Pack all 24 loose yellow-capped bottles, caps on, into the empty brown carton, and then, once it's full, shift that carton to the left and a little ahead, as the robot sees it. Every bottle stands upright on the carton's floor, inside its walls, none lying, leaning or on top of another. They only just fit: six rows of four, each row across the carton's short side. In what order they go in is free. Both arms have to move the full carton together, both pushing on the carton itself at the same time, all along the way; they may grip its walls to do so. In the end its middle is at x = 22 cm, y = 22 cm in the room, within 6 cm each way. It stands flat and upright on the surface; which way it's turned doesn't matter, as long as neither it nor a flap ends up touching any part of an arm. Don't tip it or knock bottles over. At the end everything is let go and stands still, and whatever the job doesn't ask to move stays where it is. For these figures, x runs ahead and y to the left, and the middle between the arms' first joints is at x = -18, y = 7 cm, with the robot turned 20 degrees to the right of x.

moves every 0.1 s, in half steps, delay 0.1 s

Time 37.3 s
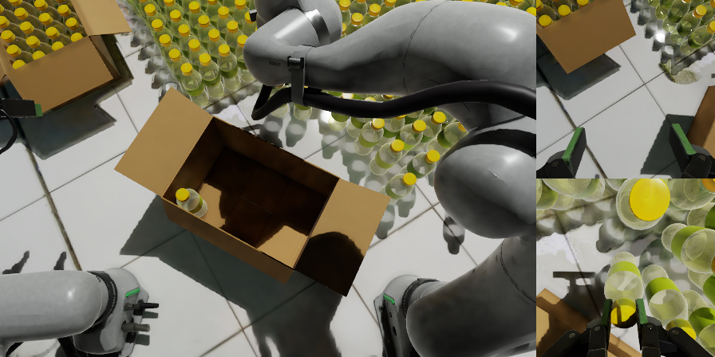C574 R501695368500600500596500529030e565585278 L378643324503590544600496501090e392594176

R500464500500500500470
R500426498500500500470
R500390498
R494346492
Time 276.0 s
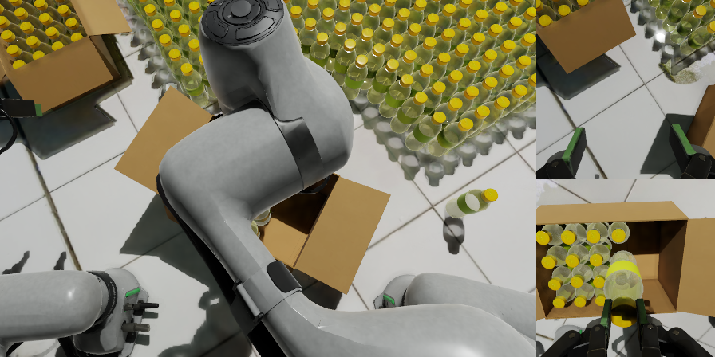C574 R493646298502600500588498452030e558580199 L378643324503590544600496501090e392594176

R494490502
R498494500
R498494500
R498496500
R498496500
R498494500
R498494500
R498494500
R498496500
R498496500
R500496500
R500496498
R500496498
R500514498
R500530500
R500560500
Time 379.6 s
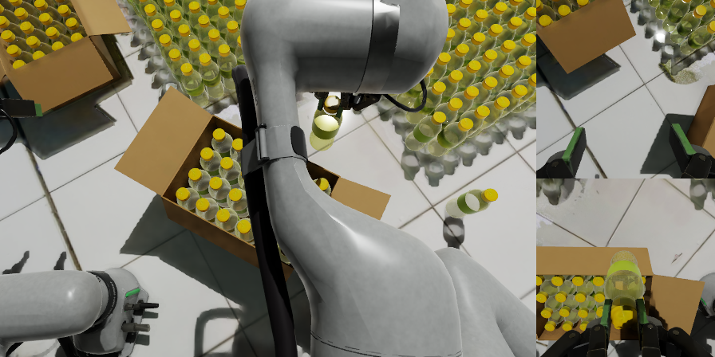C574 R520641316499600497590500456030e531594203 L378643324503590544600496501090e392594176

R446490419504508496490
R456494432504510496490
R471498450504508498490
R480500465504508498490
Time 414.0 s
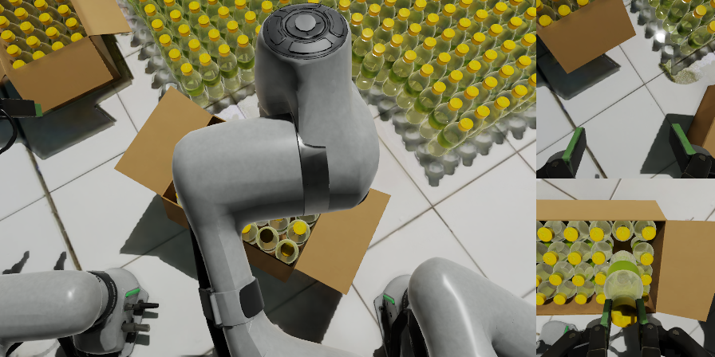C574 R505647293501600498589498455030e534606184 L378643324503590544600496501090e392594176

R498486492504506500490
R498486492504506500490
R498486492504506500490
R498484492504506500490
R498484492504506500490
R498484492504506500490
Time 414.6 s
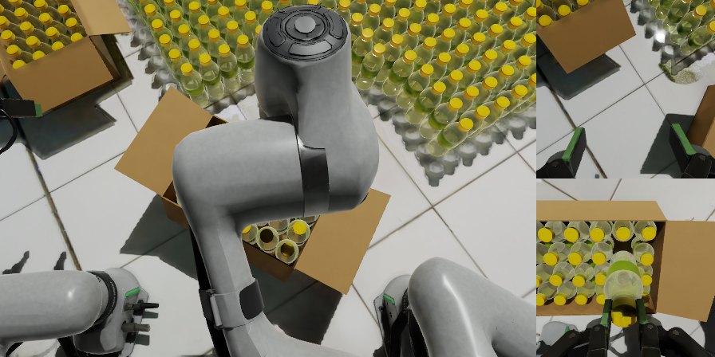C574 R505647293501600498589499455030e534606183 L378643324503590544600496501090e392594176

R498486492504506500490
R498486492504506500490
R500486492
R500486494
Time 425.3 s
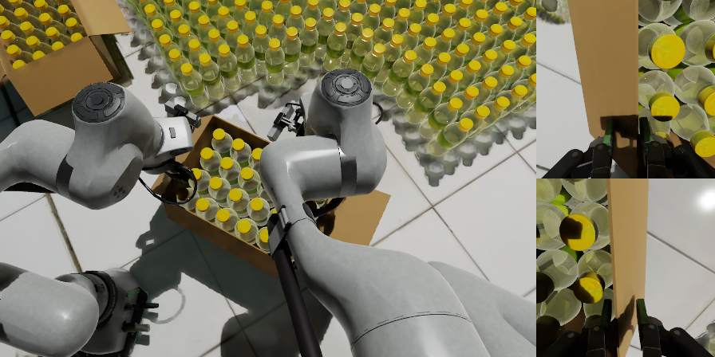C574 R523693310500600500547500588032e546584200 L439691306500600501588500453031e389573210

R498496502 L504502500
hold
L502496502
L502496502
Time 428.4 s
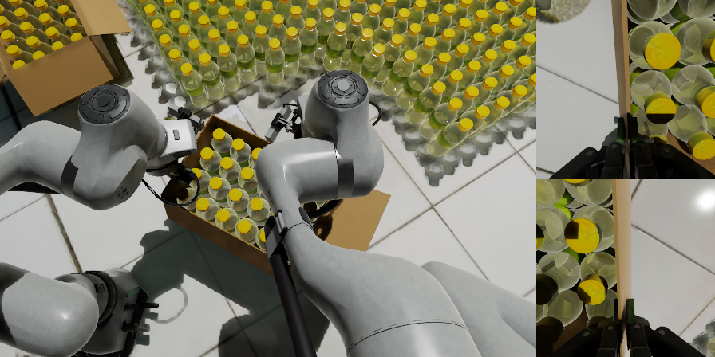C574 R522692309500600501547499588009e546585199 L440693305500600500588500452009e390572211

R429472512 L463486522
R421468514 L457484526
R411464515 L450482529
R405462517498500506491 L444482533
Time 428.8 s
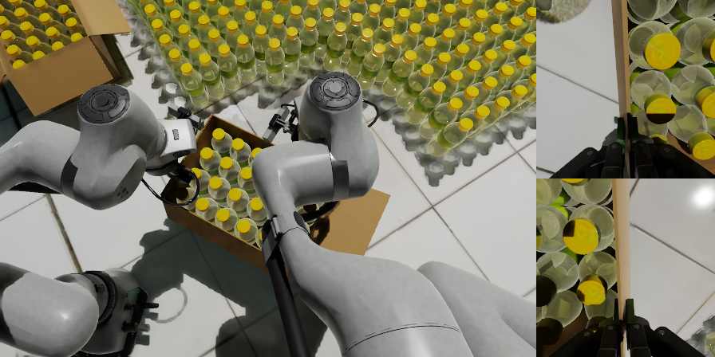C574 R522692310504600502548497588008e545586199 L440693305500600500588500452009e389572212

R397460518498500508491 L428480536e499504486
R389458520497500510492 L418480540
R381458522497500510492e497480548 L416480540
R368456525495500510492 L412478539
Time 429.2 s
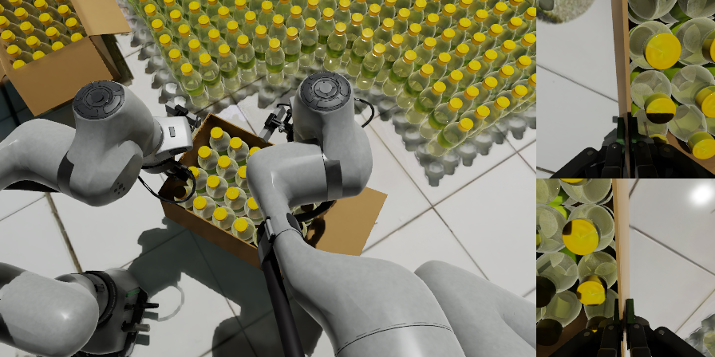C574 R520692310505600503548495588008e544586200 L438692307501600499587498451009e389572212

R356454526493498510492e490476568 L410478537
R358454526493498510492e492476568 L418478534e501508476
R369454523495498516492 L424478532
R361454523495498514492e503472564 L426476528e501508474
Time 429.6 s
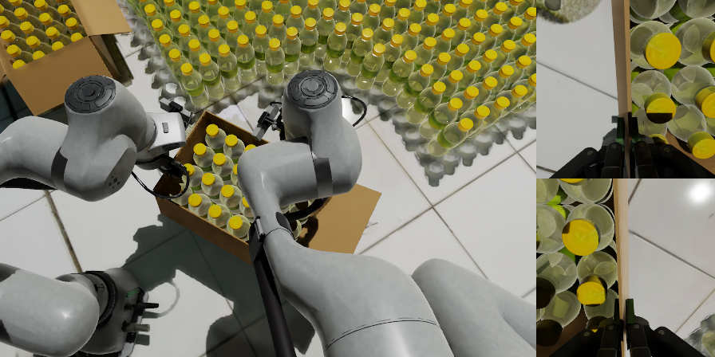C574 R517692311507600502549495587008e542586201 L436692308501600499587498451009e389572213

R365454523495498514492e505472560 L430478526
R373454519497498518492 L430476528e501508474
R367454519499498522492 L420476530
R351454522499498522492e511470559 L410476531e502510470
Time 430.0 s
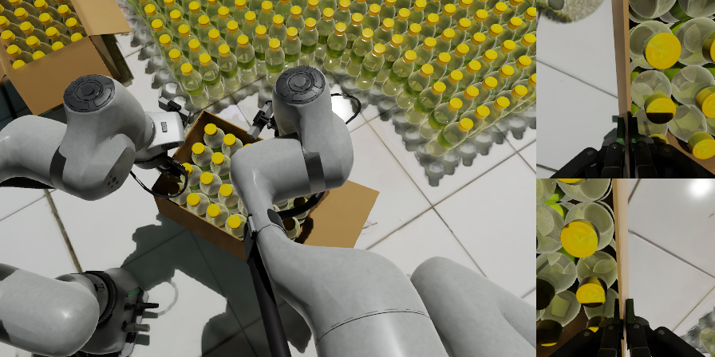C574 R516692312510599501549494587008e541586203 L435692308501600499587499451009e390572213

R355454522499498522492e511470557 L414476529
R359454520497498522492 L420476528
R351454522495496520492e506470566 L421476526e500510470
R355454522495496520492e509470565 L427476524
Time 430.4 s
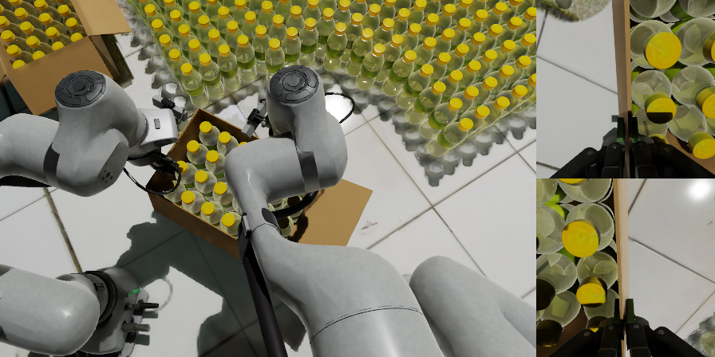C574 R512692314509600502549494587008e540587204 L430692310500600498587499451009e390572213

R357454518497496520492 L429476522
R500500500500500500492 L500500500500500500490
hold
R514500495 L506500498
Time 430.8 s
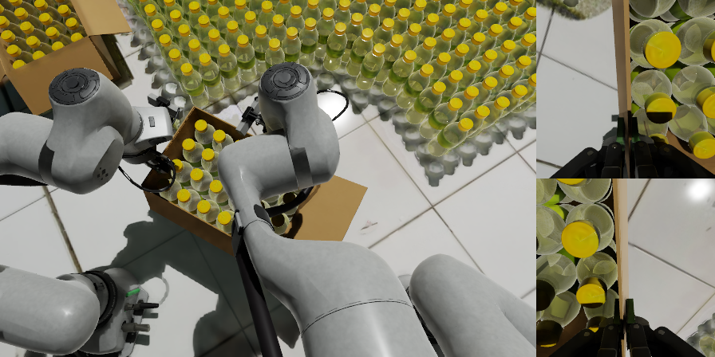C574 R510692314509600502549494587008e538587205 L429692311500600498587499451009e390572213

R514500495 L506500498
R514500495 L506500498
R504496496498500502492 L502498502
R490490497 L492494506
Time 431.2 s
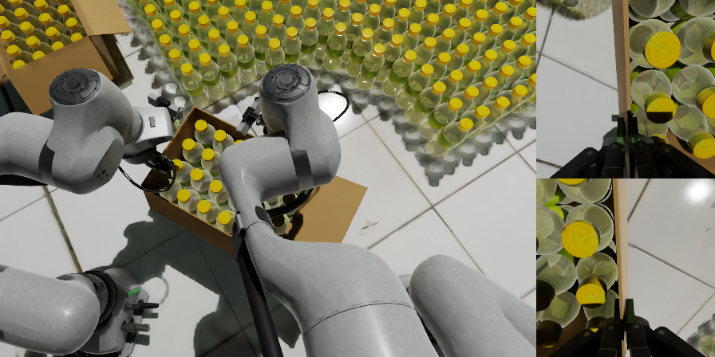C574 R510692314508600503549493587008e539587205 L429692311500600499587499451009e390572213

R476486501496500506492 L483492509
R462480502496500508492 L479490513
R446476505495500510492 L471488516502500500491
R431472508495500512492 L465486522
R421468510493500514492 L459484524
R409464511493498516492 L452482527
R401462515495498516492 L446480529
R395460514495498516492 L440480531
R389460514495498518492 L438478533
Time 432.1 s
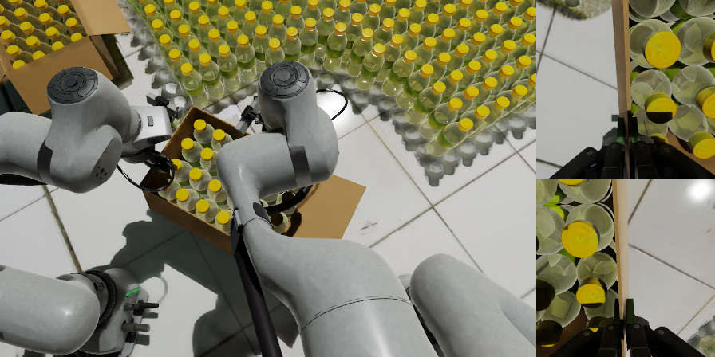C574 R509692315509600502549494587008e538587206 L427692311500600498587499452009e390572213

R387458514495498518492 L434478533e501504486
R369456517495498518492e503480552 L426476536504500500491
R359456520495498520492e501480558 L420476538
R363454517495498520492 L424476534
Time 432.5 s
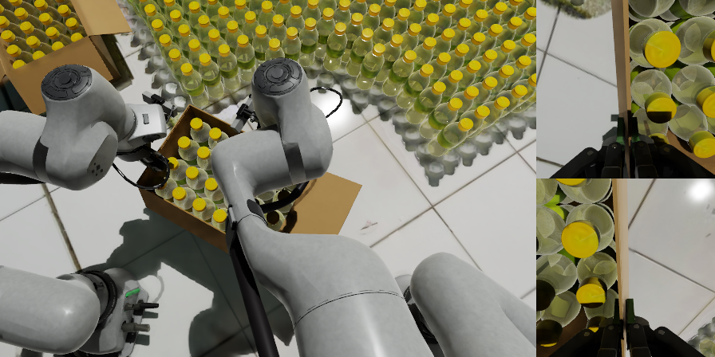C574 R507692316509600502548494587008e537587207 L425692312500600498587499452009e390572213

R363454515495498520492e505478554 L424476534e499506484
R367454513495498520492e507478552 L428476532
R361454513497498520492e507478552 L424474532e501506482
R365454513497498520492 L428476530
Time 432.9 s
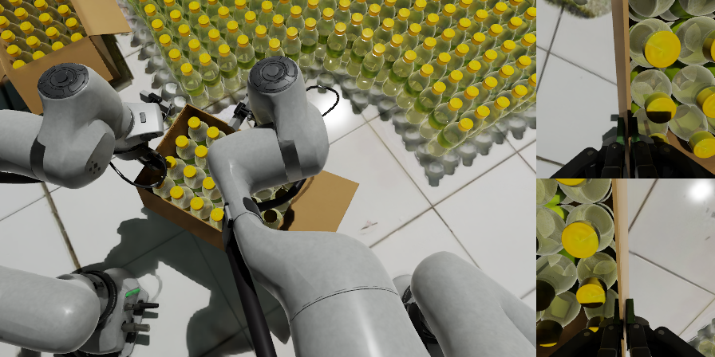C574 R505692317509600502548494587008e536587208 L424692313500600498587499452009e390572213

R367454511497500520492 L426474532e501506480
R361454509497500522492e510478547 L420474532
R367454509497500522492e512478547 L428474530
R351454512497500522492e505480554 L418474532e501506480
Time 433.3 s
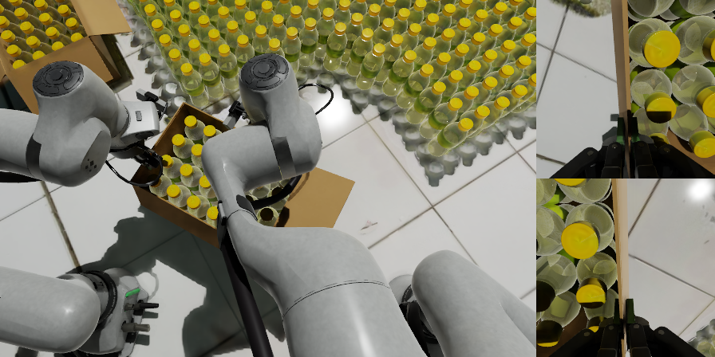C574 R504692318510600502548494587008e535588210 L422692313500600498587499451009e390571214

R355454510497500522492 L422474530
R357454508495498522492e507480550 L426474528
R359454506495500520492e505480552 L434474527e503506478
R363454507495500520492 L439474525
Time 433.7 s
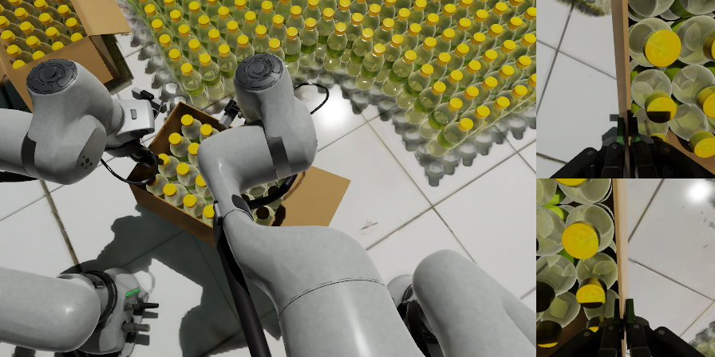C574 R500692319510600502548494587008e534588211 L419692315500600498587499452009e390571214

R364454505495500522492 L441474523
R353454506495500520492e501484554 L439474523
R357454506495500520492e503482552 L445474521
R370454501497498522492 L451474519e501506478
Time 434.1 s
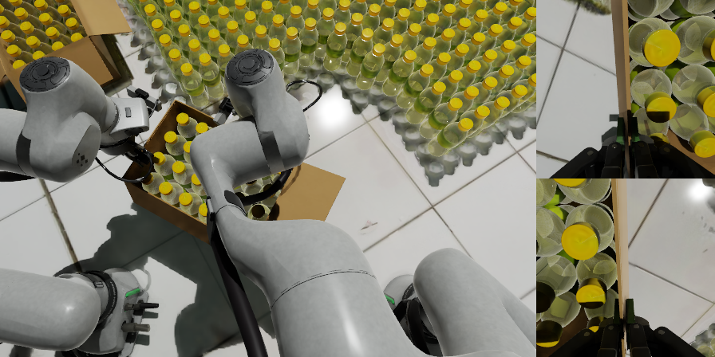C574 R499692320511599501548494587008e533589213 L417692315500600498588499452009e390571214

R364454501499498524492 L443474521
R362454501497498524492e512482539 L441472521
R366454499497498524492e514480537 L447472519
R364454499497500524492 L443472521
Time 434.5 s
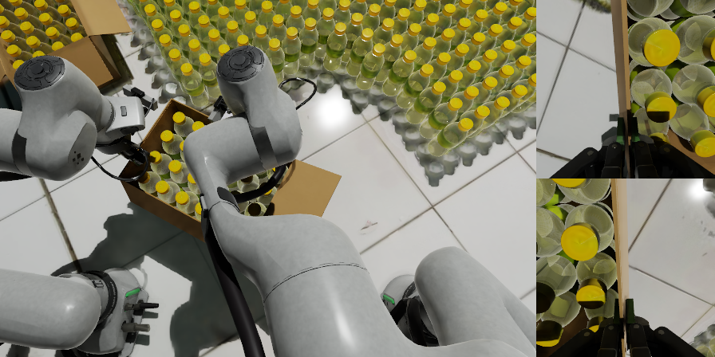C574 R495692321511599501548494588008e531589214 L414692316500600498588499452009e390571214

R364454497497500524492e510484537 L443472521e499506480
R370454497497500524492e512482535 L447472519
R366454497497500524492 L439472523e499506480
R358454498499500524492 L429472524
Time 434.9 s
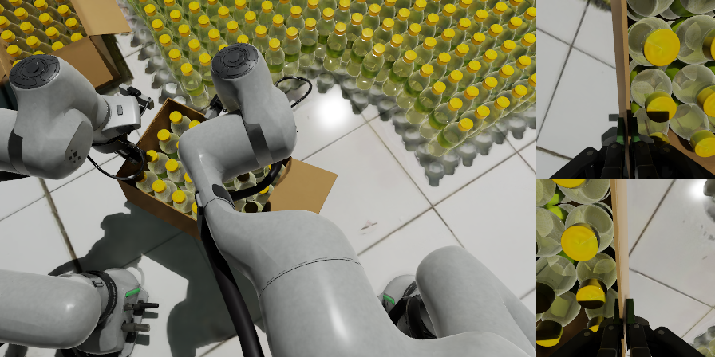C574 R494692322511599500548494588008e530590216 L413692316500600498588499452009e390571214

R366454495499500524492 L431472524e499506482
R360454496499500526492 L423472526
R362454495499500524492e510486531 L429472524e501506482
R368454495499500524492e512484529 L433472524
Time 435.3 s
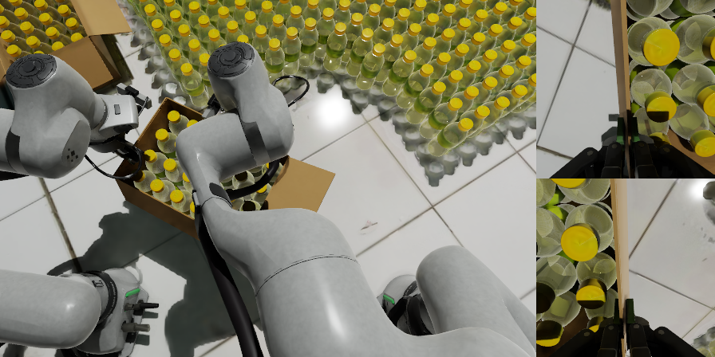C574 R493692322511599500548494588008e530590216 L412692317500600498588499452009e390571214

R366454495499500524492 L423470526e501504484
R358454496501500524492 L412470529
R366452495501498524492 L410470529e501504486
R360454494501498526492 L400470533
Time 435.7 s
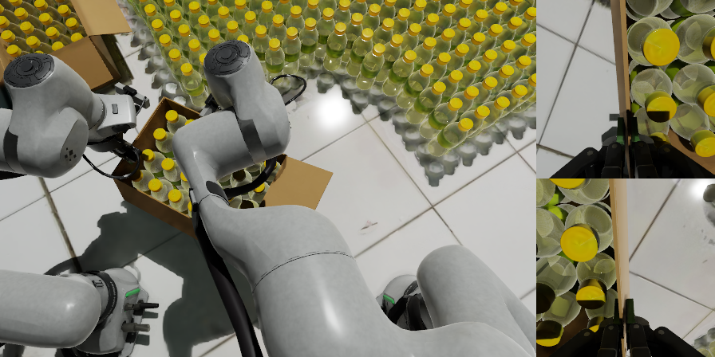C574 R491692323511599500548495588008e529590217 L410692317500600498588499452009e390571214

R364454495499500524492 L400470533e503504490
R360452494499500524492 L396470534
R366452493499500524492 L394470534506500498491e502502492
R360454494499498524492 L384470536506498496491
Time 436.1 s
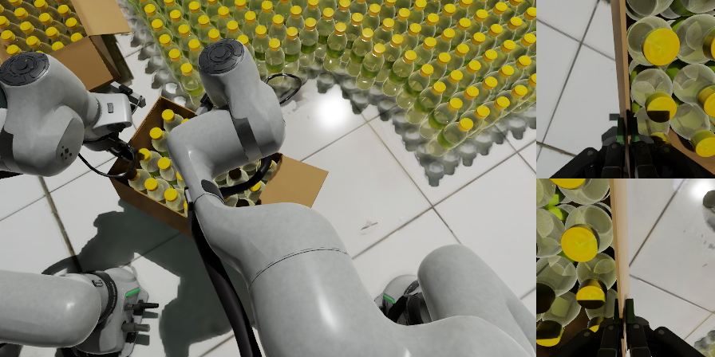C574 R489692323511599500548495588008e529590218 L408692318499600498588500452009e390571214

R362452495499498524492 L376468539506500496491e502500498
R368452493499498524492 L380468538506498496491
R358452494501500524492 L366468541504500496491
R360452494501500524492 L376468539504498494491
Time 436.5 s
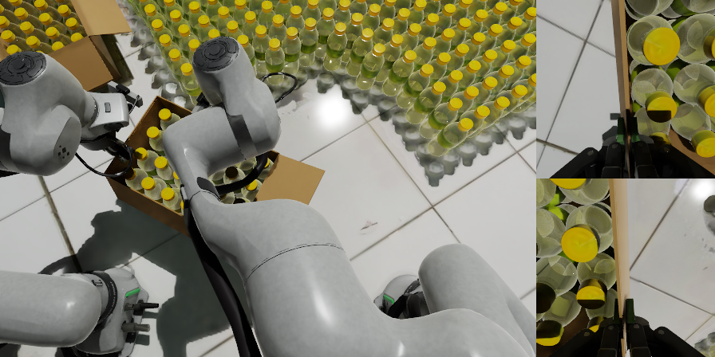C574 R487692324511599499548495588008e528591220 L406692318498600498588501452008e390571215

R362454493501500524492e503494522 L374468539504498494491
R364454493501500524492 L382468536504498494491
R372454493499500520492 L396468532506498498490
R388456494497500518492e497498526 L412468531506500502490e508502494
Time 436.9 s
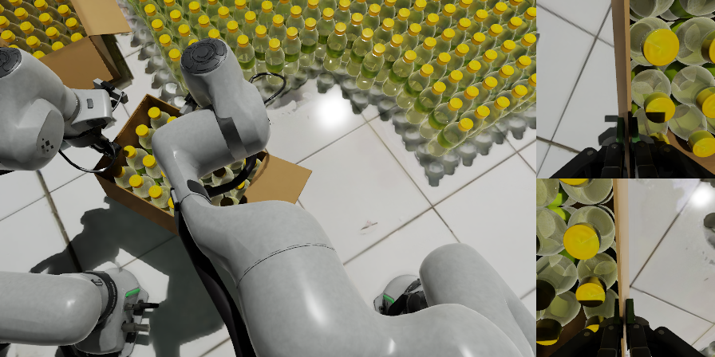C574 R481692324508600502548495588008e527592221 L400692320501600498588498453009e389571216

R380456498495500518492 L408468531506500502490
R376456497497500518492 L406466533506500502490e508500498
R366454501499498518492 L394466536506500500491e508500502
R360456500499498518492 L392466536506500500491
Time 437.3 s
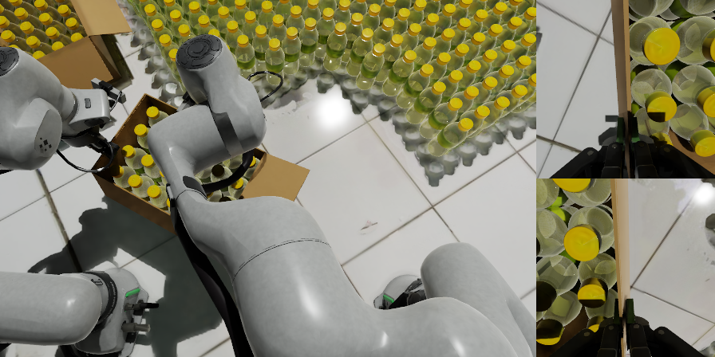C574 R479692325509600500548496588008e526593222 L398692320501600498588498452009e389571216

R500500500500500500492 L500500500500500500491
R500500500 L500500500
R504500496 L512500497
R504500496 L512500497
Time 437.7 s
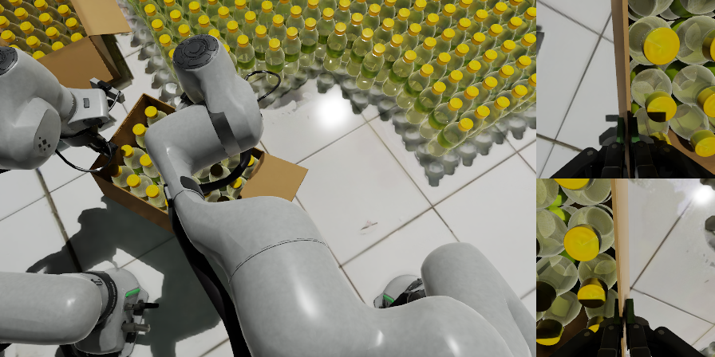C574 R479692325509600500548496588008e525593222 L398692320500600498588499452009e389571216

R504498496 L512500497
R492494498500500502492 L508498500
R478490499500500506492 L500494504
R464486498500500508492 L492490508502498498491
R454480500499500510492 L481488511
R440476501499498512492 L469486516
R428472502499498514492 L461482520
R416468501499498516492 L455480522504498498491
R408464503499498516492 L451478525
R400464503499498518492 L444476527
R394462502499498518492 L436476529
R386460504501498518492 L428474530
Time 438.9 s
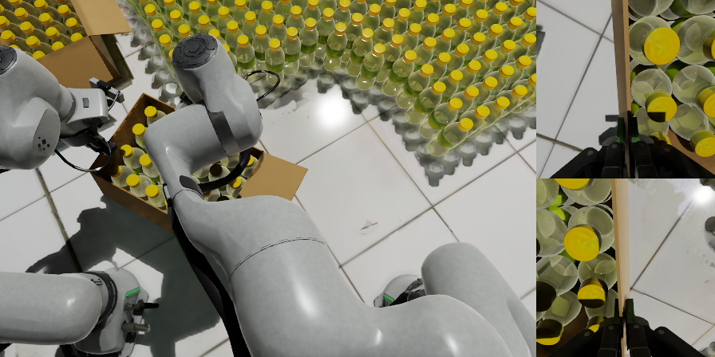C574 R478692325509600500548496588008e525593222 L397692320501600498588498453009e389571216

R382460502501498520492 L420474532
R376458501501498520492 L412472533
R372456499501498520492e491508526 L410470533506500502491
R366456501499498522492 L402470535506500502491
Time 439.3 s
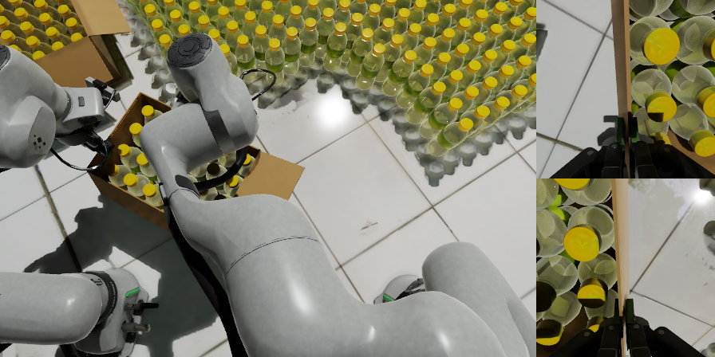C574 R476692326510600500547495588008e524594223 L395692321501600498588498453009e389571217

R362456501501498522492 L390470536506500502491
R370456499501498522492 L394470536506500500491
R366456497501500522492e491508526 L398470535506500502490
R358456496499500522492 L390470534506500502491
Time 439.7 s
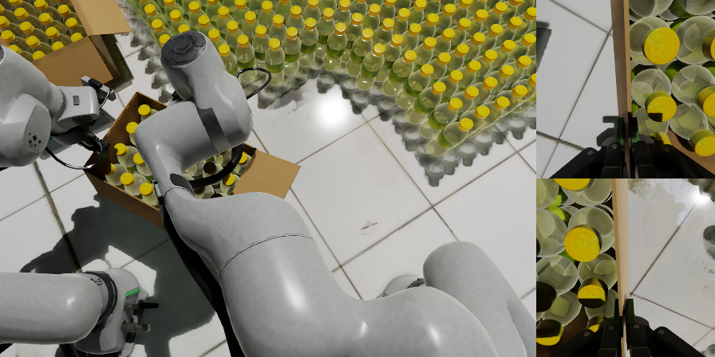C574 R474692327509600501547495588008e523595224 L393692321502600498588497453009e389571217

R364456495499500522492e488510529 L396470534506500502491
R368456495499500522492 L402470533506500502491
R356456494499500522492e486514531 L394470534506500502491e502498508
R360456494499500522492 L398470533506500502491
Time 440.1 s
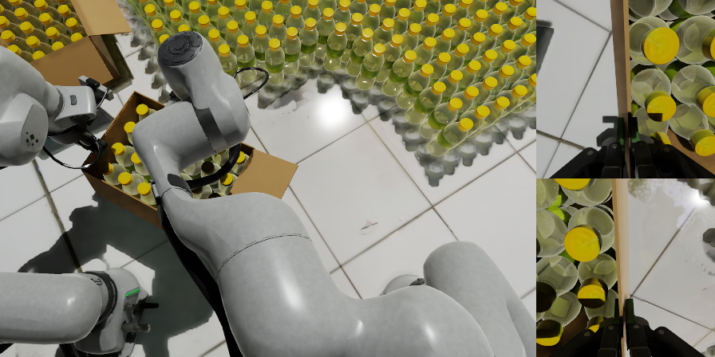C574 R473692327509600500547495588008e522596224 L392692321502600498588497453009e389571217

R370456493501500522492 L398470533506500502491
R366456493501500524492 L390470534506500502491
R364456491501500522492e493506524 L388470534506500502490e501498512
R368456491501500522492 L394470532506500502491
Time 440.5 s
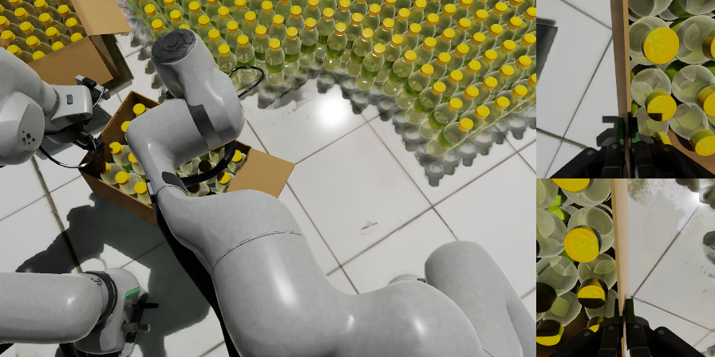C574 R470692328509600500547495588008e521598226 L389692322502600498588497453009e388570218

R376456489499500522492 L400470531506500504490
R380456488499500522492e497502522 L400470531506502502490e501498510
R370456489499500522492 L392468532506502502491
R373456487499500520492 L392468532506502502490
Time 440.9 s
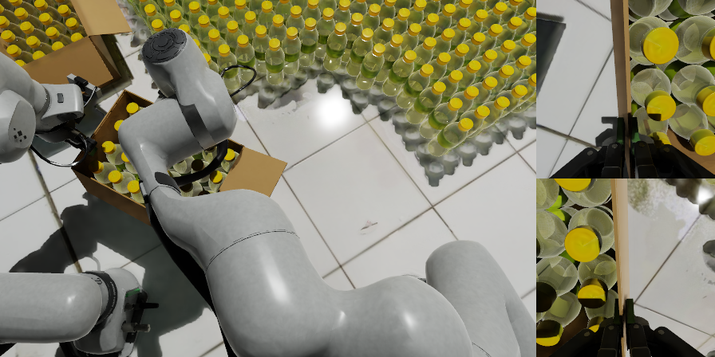C574 R467692329509600501547495588008e519599227 L386692323502600498589498454009e388570218

R366456489499500520492 L378468534506502502491e499496518
R362456489499500522492 L372468535506502502491
R356456488499500520492e486516533 L366468535506502502491e499496522
R360456489499500520492 L372468535506500502491
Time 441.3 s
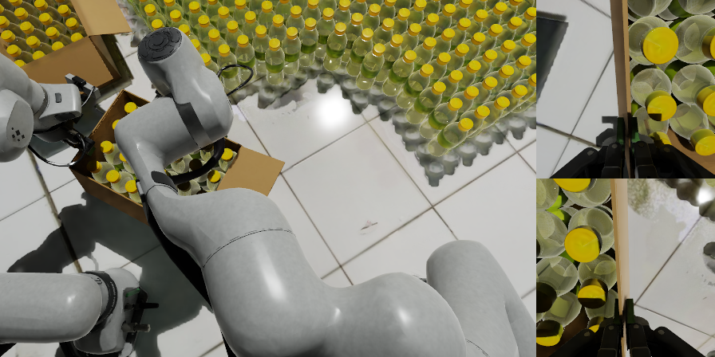C574 R465692329509600501547495588008e519600228 L384692323502600498588498453009e388570219

R365456487499500522492 L370468535506502502491e499496522
R363456487501500522492 L368468535506502502491
R361456485501500524492e493510528 L366468535506502500491e497496524
R367456485501500522492 L372468535
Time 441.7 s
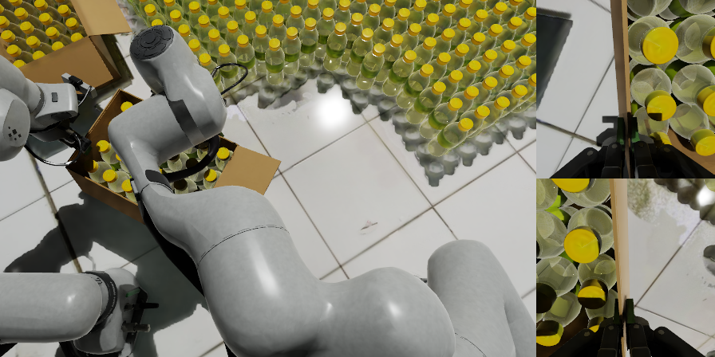C574 R463692329510600500547495588008e517601229 L382692323501600498588498453009e388570219

R359456484499500522492e490512532 L364468535e497496526
R363456485499500522492 L372468533
R371456485501500524492 L370468535506500498491e495496524
R367456483501500524492 L362468535506500498491
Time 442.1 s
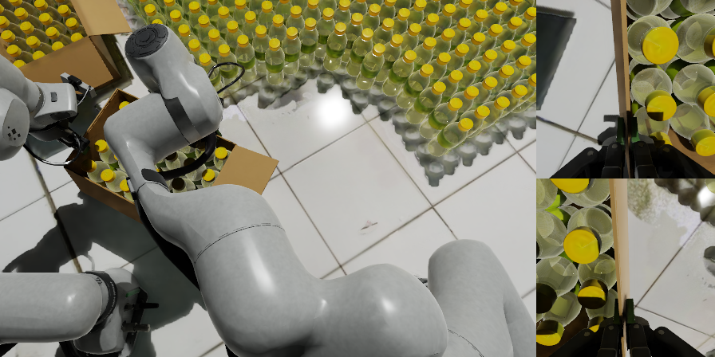C574 R460692330510600500547495588008e516603230 L379692324501600498588498453009e388570220

R389456480501500522492e503496514 L384468532e499496520
R385456482499502522492 L380466532
R391456480499502520492e501498520 L388466530506500502490e501496520
R391456482499502520492 L388466530506500502491e501496518
